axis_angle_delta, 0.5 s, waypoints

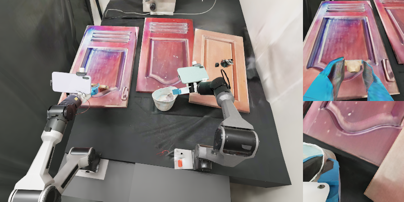R 329 -163 91, 46 42 -79, 34 -90 -28, 7. L 338 257 163, 81 -9 -58, -10 -99 1, 24. Camera -160 -35 883, 48 0 -88, -1 -100 -1

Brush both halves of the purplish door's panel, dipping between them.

right position: 0.0 0.0 0.0; rotation: 0.94 -0.19 -0.27 0.1; gripper: 0.5
left position: -2.7 0.2 -1.0; rotation: 0.05 0.99 0.15 2.9; gripper: 0.0
